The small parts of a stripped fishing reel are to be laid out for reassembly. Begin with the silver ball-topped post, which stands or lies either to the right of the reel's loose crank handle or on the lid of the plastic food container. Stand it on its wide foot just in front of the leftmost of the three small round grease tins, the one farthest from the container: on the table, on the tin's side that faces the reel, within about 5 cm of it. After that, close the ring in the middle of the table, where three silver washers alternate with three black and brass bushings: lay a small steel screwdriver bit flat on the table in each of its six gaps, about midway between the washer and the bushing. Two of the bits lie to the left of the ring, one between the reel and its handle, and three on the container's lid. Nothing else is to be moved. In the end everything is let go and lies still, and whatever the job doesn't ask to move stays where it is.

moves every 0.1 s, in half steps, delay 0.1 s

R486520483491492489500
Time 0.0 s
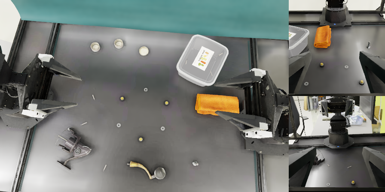C575 R540601279401490511510504599061 L457610288599511489489500401061

R475540466482484477500
R468556451477480470500
R467552447479480468500
R471550446479482468493
R473550448477484468493
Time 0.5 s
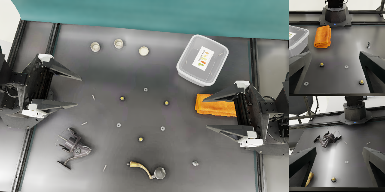C575 R536613272401510500502517598060 L457610288599511489489500401061

R477552448479486466494
R481554447481488466500
R487552447483490465500
R492552449483492463500
R496554448485494463495
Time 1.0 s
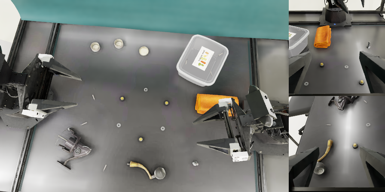C575 R533627261408537488501532595053 L457610288599511489489500401061

R498556450487498461495
R502556450491500463495
R506554451497500462500
R510554455503500462500
R514554459503504462500
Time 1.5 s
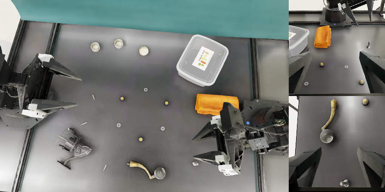C575 R535644250426566484516540590047 L457610288599511489489500401061

R519552462505508461495
R521550464507510463495
R523546470513514465495
R526546472515516467500
R524540478522518472500
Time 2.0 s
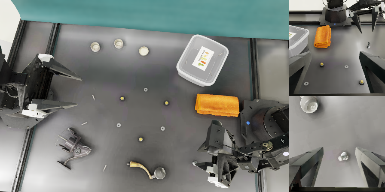C575 R541657244447584493535529589041 L457610288599511489489500401061

R525534482526522476500
R523528486531524483495
R521524488533522489495
R517516490536522499495
R513512491537522505500
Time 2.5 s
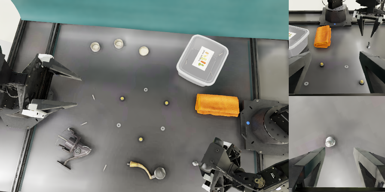C575 R547667242463591520556504583036 L457610288599511489489500401061

R509506489537518515500
R505502488536518519500
R501496486534514527495
R498494482533512531495
R498492478529508534495
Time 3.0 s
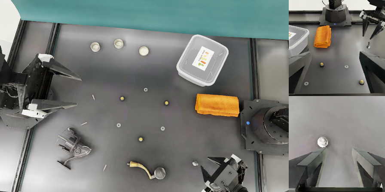C575 R550670240460577549569491571032 L457610288599511489489500401061

R498490476523504532500
R496488482516502527500
R496488482512500525500
R497490484510502525500
R498488480510500525500
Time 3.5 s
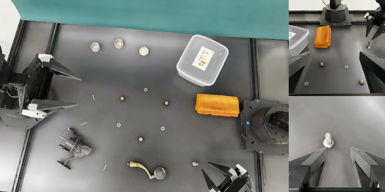C575 R551671236448560561574495567029 L457610288599511489489500401061

R498488480508498523500
R497486486505498516500
R497486490503498510500
R496486496
R496486496
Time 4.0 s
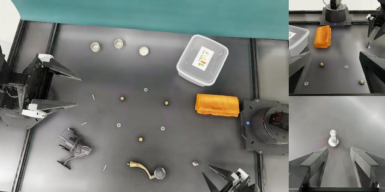C575 R551671234443551564574500567029 L457610288599511489489500401061

R498488496
R497488494
R498490496
R498492496
R498494498
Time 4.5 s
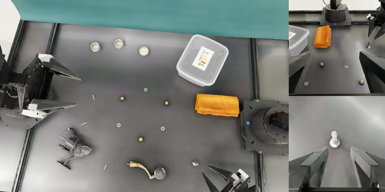C575 R550670234442550564574501567029 L457610288599511489489500401061

R500496498
hold
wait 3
R487516513
R474532524500502498500
R471540539
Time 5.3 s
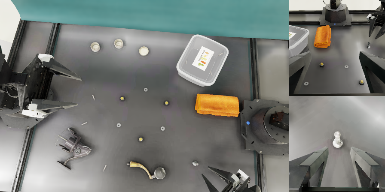C575 R549670233440551562573503568029 L457610288599511489489500401061

R474540548506506495500
R482532544508504495500
R487526535506502495500
R493520531506502497500
R494518529
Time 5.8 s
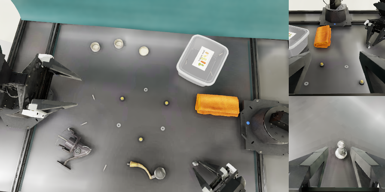C575 R544676237441551563574503567029 L457610288599511489489500401061

R496512518504500498500
R499510508502500498500
R501508508502500498471
R503508510502502498471
R503506510504502498485
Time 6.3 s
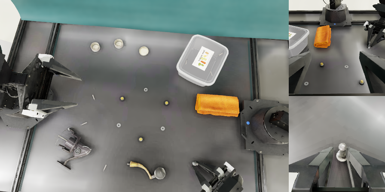C575 R543677238440551562574503568011 L457610288599511489489500401061

R503508512504502496494
R503508512504502496494
R501506512504502498494
R503504510
R503500510
R503488508
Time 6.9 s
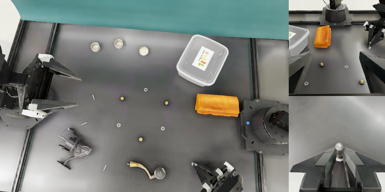C575 R543677238440550563574503568007 L457610288599511489489500401061

R503474508
R501450506
R501432506
R501448506
R501474506
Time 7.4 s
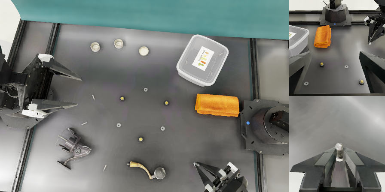C575 R543669238441550563574501568007 L457610288599511489489500401061

R500492504
R500494504
R498494504
R498494504
R500496504
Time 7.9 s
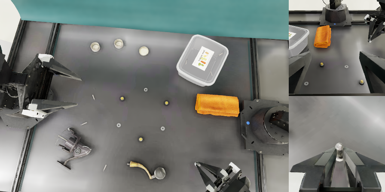C575 R543667239441550564574501567007 L457610288599511489489500401061

R500498502
hold
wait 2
R482498522496506496494
R463498541493512493494
R449496557491518493494
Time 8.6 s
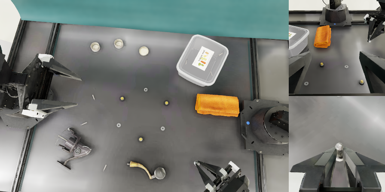C575 R542667241443552564575501566006 L457610288599511489489500401061

R445496559489518493494
R442496553488516495494
R438494550488516497494
R436494550488514497494
R434496550488512499494
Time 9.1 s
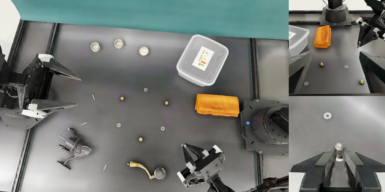C575 R531667256457559568584498555006 L457610288599511489489500401061

R434496550488510501494
R432494550488510501494
R432496552490508501494
R432500552492506499494
R432500552492506501494
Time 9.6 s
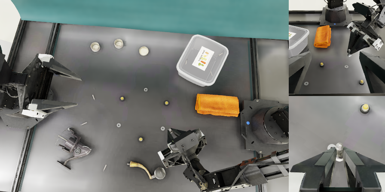C575 R519666269464564568588499547006 L457610288599511489489500401061

R432500552492504501494
R430498552492502503494
R430498554494502503494
R430498554494500505494
R430498554494498505494
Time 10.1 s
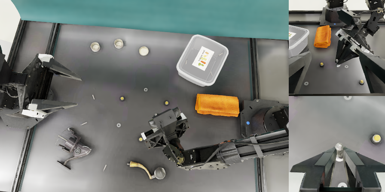C575 R507667282468568566590499544006 L457610288599511489489500401061

R428496554497498506494
R428496554497496506494
R426494555497494506494
R427492557499494506494
R427492557499494508494
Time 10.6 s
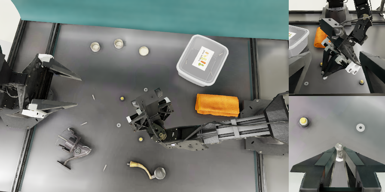C575 R495667295467569564589500545006 L457610288599511489489500401061

R427494557499494508494
R427490557501492508494
R427488559501490508494
R427490557503490510494
R425488559503490510494
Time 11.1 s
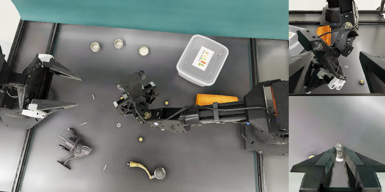C575 R483668308463568563587501549006 L457610288599511489489500401061

R425488559503490510494
R425486559503488510494
R425488559505488512494
R425488559505488512494
R425490559507486511494
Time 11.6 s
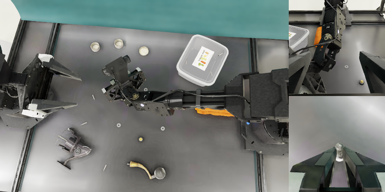C575 R471669321457566562583502555006 L457610288599511489489500401061

R425486559507486511494
R427490559509486511494
R427488559509488513494
R447486537507492511494
R449482533507490511494
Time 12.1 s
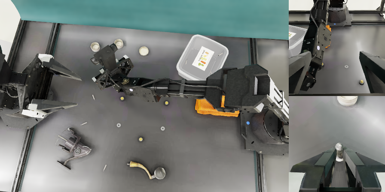C575 R458672335450561562578500562006 L457610288599511489489500401061

R448480531507488511494
R447482533507490511494
R462476527505494512494
R466476523505494512494
R463474517505492512494
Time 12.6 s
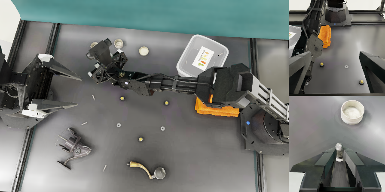C575 R453674341446557562576500566006 L457610288599511489489500401061

R463476515507494509494
R467472513505494510494
R469472513505494510494
R471472515505496512494
R473474514503496512494
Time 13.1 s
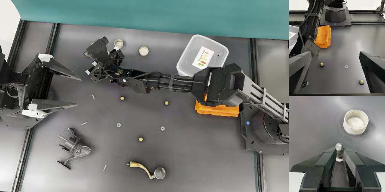C575 R449675344444555562573498568006 L457610288599511489489500401061

R471472511503496510494
R475468508503496510494
R480468502501496510494
R482468500501498510494
R484468501501498510494
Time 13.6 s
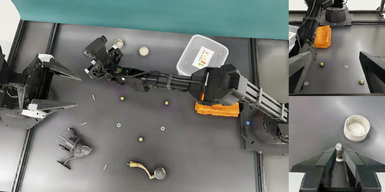C575 R447675346443553562572498569006 L457610288599511489489500401061

R484470499501498508494
R484468501501498508494
R486472499501498508494
R492482499
R496484502
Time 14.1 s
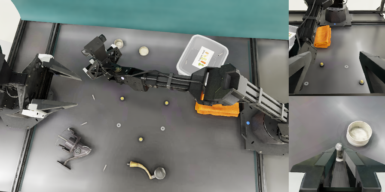C575 R446673346441552562572500570006 L457610288599511489489500401061

R496488500
R496488500
R498492500
R500494502
R500494500
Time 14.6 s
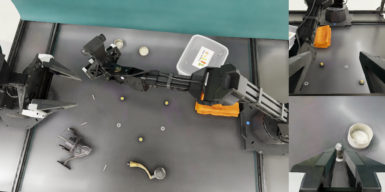C575 R445672346440551561572500570006 L457610288599511489489500401061

R500494500
R500494500
R500494500
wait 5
R502504502
R495514506
R489524517
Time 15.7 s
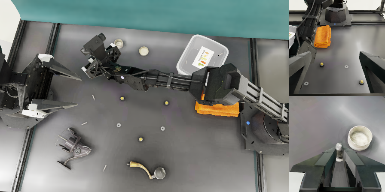C575 R445671346440551562572501570006 L457610288599511489489500401061

R487538517
R493558515
R499556508
R498548502
R498536500500500496517
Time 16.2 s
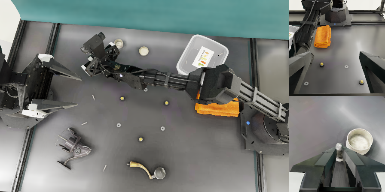C575 R444675349439550562572501569006 L457610288599511489489500401061

R500530498500500496517
R500524498500500498513
R500526496
R500526496
R502528498
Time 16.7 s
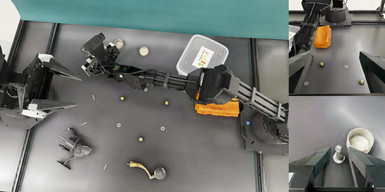C575 R443676349439550562572501569022 L457610288599511489489500401061

R502520498
R504494496
R505470490
R511444487
R513410483
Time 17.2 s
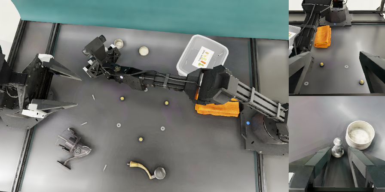C575 R444678349441551562572500569022 L457610288599511489489500401061

R507424485
R503454486
R499482486
R499486486
R499488486
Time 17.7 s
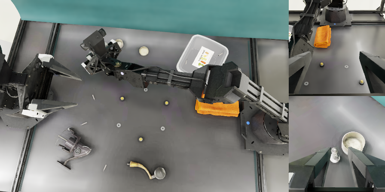C575 R446669349441551562573501568022 L457610288599511489489500401061

R499488488
R497488488
R497488492
R497494494
hold
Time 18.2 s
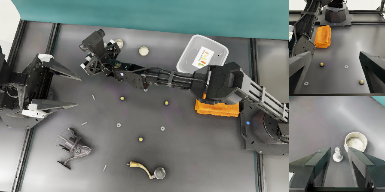C575 R446667347440551562572501569022 L457610288599511489489500401061

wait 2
R524488498494506499500
R548478494490512497500
R564466492484518495500
R570466492480522496500
R574470492478524496500
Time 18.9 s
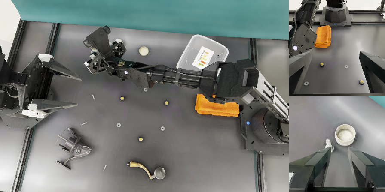C575 R453663346446556562577504564022 L457610288599511489489500401061

R576472491478524496500
R576476493478522496500
R578478495477524494500
R578482495477524494500
R582484499477524494500
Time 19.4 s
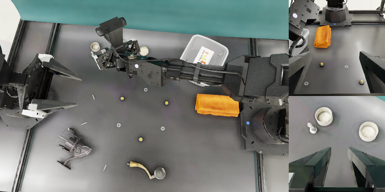C575 R468655342457567560586511549022 L457610288599511489489500401061

R585488503477526494500
R587492505477526494500
R587498505475526494500
R586500501475526494500
R586504501473526492500
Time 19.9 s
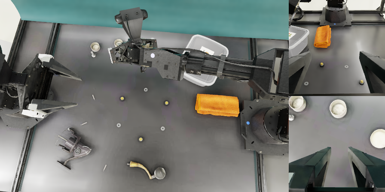C575 R485649339469578554594516531022 L457610288599511489489500401061

R588508498473526490500
R586514499473526490500
R586516499473526490500
R588522498471526490500
R588522496469526491500
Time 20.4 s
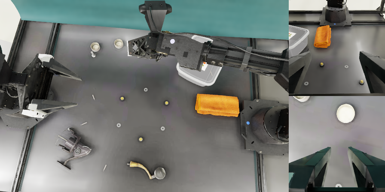C575 R502648337481589542598516511022 L457610288599511489489500401061

R588526496469528491500
R586526495469528491500
R586528495467530489500
R584528495467530491500
R558526499477520492500
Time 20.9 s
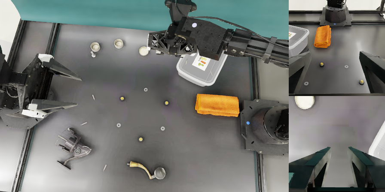C575 R520649334491597524599512488022 L457610288599511489489500401061

R552526500479518494500
R550526494479518492500
R550526496477518492500
R540526501483516493500
R534528503485514493500
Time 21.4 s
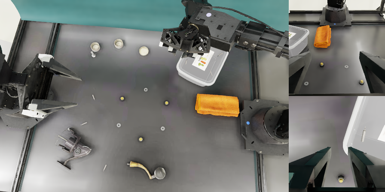C575 R530650333496599511596507475022 L457610288599511489489500401061

R528530500486510495500
R526532500485510493500
R526530502487510493500
R524530502489510493500
R524532502489508493500
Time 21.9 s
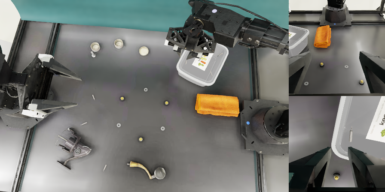C575 R534651332497600505595504469022 L457610288599511489489500401061

R524530502490508495500
R520526504492508495500
R514524503494506495500
R510522501494504495500
R508522503494504497500
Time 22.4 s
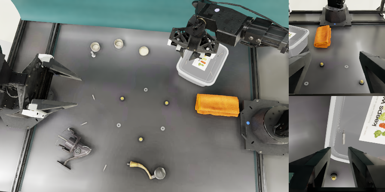C575 R537653332498600502594503466022 L457610288599511489489500401061

R506522503496504496500
R508522505495504494500
R506520503496502496500
R504516502
R502510502
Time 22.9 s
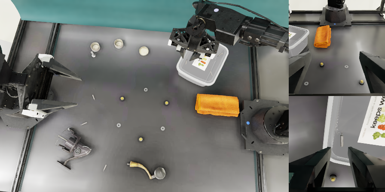C575 R537654332499600500593501465022 L457610288599511489489500401061

R500506500
hold
hold
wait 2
R499516492500496498500
R496532480500494498500
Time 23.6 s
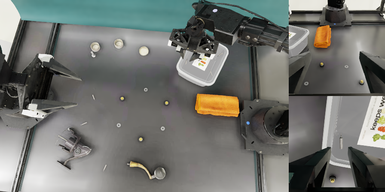C575 R538656333499600499593500465022 L457610288599511489489500401061

R496540482500492498500
R493538485500492498500
R495528490
R495518492
R497520490
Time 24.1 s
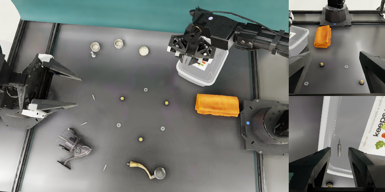C575 R538662331500600499594500467022 L457610288599511489489500401061

R497520492
R499524490498498496500
R499526490495498494500
R500520496498498496500
R502514498498500498500
R504516498498500498477
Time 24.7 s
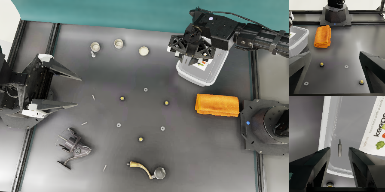C575 R538662331500600499594500467023 L457610288599511489489500401061

R502516496498498498477
R499516494498500498488
R501518494
R501518494
R503518494
